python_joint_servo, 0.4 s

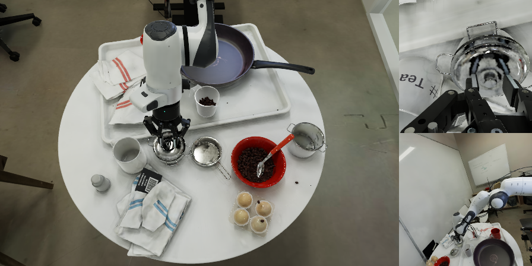R joints -5 73 -1 -57 -1 151 0, 846 -78 66, 34 -3 -94, 9 100 0, 34. Camera 1179 8 769, -46 1 -89, 1 100 1
arm.servo_j([-0.091, 1.276, -0.009, -0.988, -0.011, 2.632, 0.000])
arm.gripper.move(0.034)

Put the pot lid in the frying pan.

arm.servo_j([-0.092, 1.266, -0.009, -0.996, -0.011, 2.634, 0.000])
arm.gripper.move(0.000)
